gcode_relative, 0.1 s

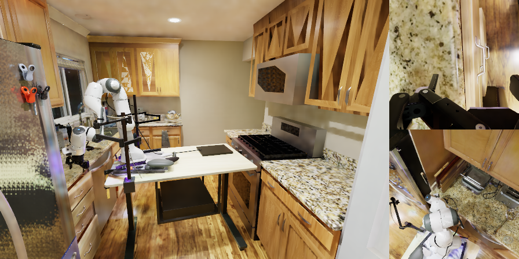R 325 224 68, 24 -28 -93, -93 21 -30, 85. Camera -204 1583 663, -24 -94 -24, -97 25 0

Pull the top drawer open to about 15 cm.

G91 G1 X-4.1 Y1.6 Z-3.5 A0.2 B0.3 C1.0 S85.2
